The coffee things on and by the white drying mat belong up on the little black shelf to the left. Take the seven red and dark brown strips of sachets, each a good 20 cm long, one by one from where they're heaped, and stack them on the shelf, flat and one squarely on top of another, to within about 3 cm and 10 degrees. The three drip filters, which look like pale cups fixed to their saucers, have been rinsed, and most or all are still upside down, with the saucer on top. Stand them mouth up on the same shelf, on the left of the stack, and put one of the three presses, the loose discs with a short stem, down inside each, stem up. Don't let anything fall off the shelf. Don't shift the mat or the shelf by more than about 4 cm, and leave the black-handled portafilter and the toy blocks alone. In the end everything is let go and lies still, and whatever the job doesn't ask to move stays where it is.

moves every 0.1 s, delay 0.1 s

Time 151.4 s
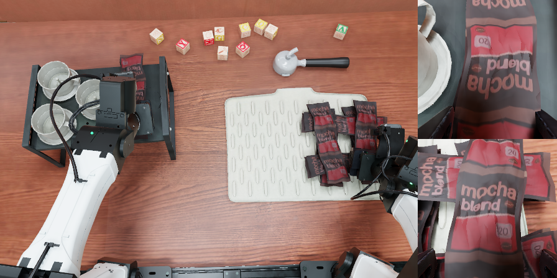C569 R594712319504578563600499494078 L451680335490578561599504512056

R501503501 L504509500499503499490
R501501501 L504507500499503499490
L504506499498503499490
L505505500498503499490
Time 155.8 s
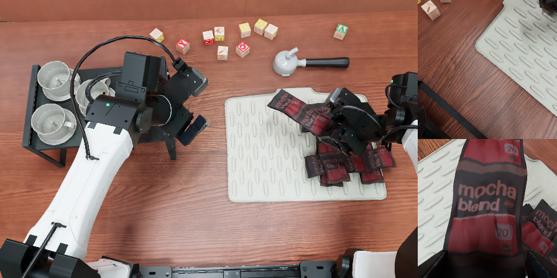C569 R561690327448581527551504586057 L488671331548579537562500421100

R466487513508470504490 L538500494502529497500
R466487514508471505490 L538501494502529497500
R466487513508471505490 L538501494502529497500
R465487513507471506490 L538504494502528497500
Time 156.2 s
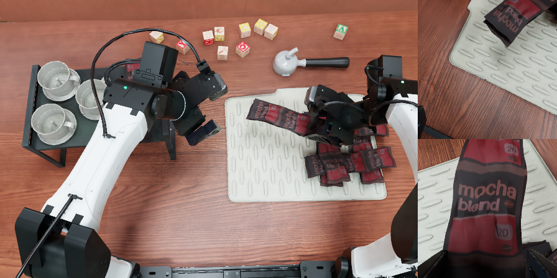C569 R552691329442581510524505597057 L497674331556580522539499408100

R464487512507472506490 L539507494502527496500
R464486511507476506490 L534511494502521496500
R466484509507480506490 L529512495502515496500
R470483507506485507490 L523509496502510496500
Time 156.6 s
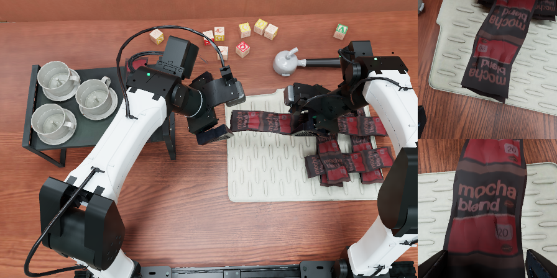C569 R542691331441580495498505600057 L506679331560579511519499402100

R477484507505489507490 L519508495500508497500
R481485505504493506490 L515510494499506498500
R482485505503495506490 L514511494498504498500
R483484504503497506490 L513510494498503498500
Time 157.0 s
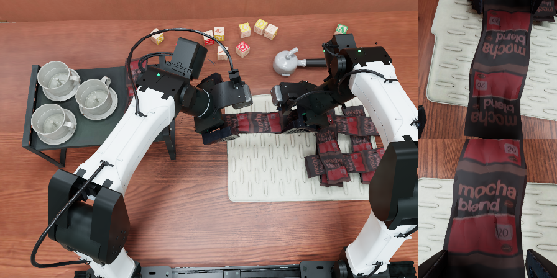C569 R537690331441580491489503599057 L509681332561578511515502401100

R484484503502497506490 L512512492497503498500
R485485503502498506490 L511514492497502498500
R485484504502498506490 L510514492496502499500
R486485503501499506490 L510512492496502499500
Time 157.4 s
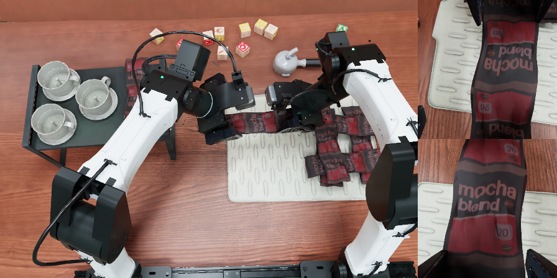C569 R534688331441580490486501599057 L510683332562578511514503401100

R488486504501500506490 L509510492496502499500
R490488503500500506490 L508508492496502499500
R492488503500500506490 L507507492496501499500
R492488503501500506490 L508507492496501499500
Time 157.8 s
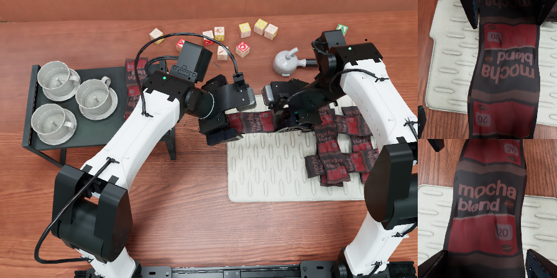C569 R533688331441580490485501599057 L510684332561578511514503401100

R492488503501500506490 L507506492496501499500
R492488503501500506490 L507506492497502499500
R493489503501500505490 L506505494497501499500
R495493501500500504490 L504503496
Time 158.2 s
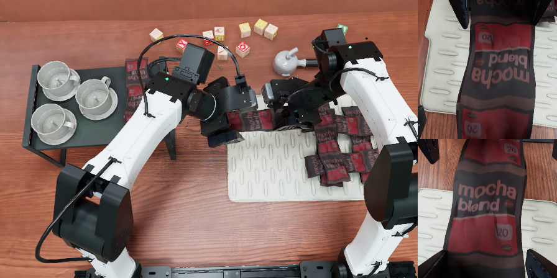C569 R532686332439578491485500599057 L512685330562578508513501401100

R497496500 L502501498
hold
hold
hold
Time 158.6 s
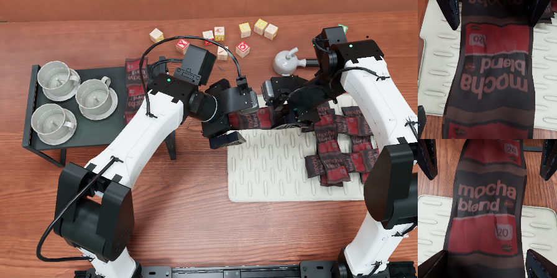C569 R531685332437577491485500599057 L512685330562578507513499401100

hold
hold
L500500500500500500460
L500500500500500500460
L500500500500500500460
